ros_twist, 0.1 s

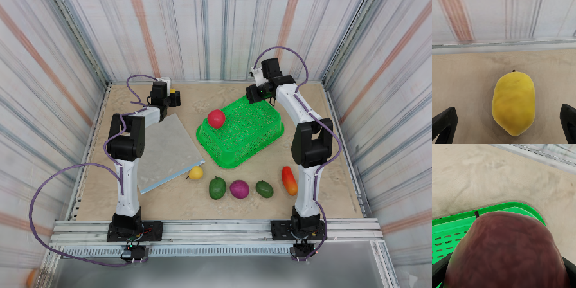R 540 -171 152, 55 22 -81, 37 -93 0, 69. L 617 228 64, 84 -1 -54, -1 -100 0, 86. Camera -165 3 956, 49 0 -87, -1 -100 0

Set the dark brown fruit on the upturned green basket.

right_twist: {linear: {x: 0.003, y: 0.000, z: -0.011}, angular: {x: 0.00, y: 0.00, z: 0.00}}
right_gripper: {position: 0.064}
left_twist: {linear: {x: 0.035, y: -0.006, z: -0.103}, angular: {x: 0.02, y: 0.03, z: -0.04}}
left_gripper: {position: 0.086}
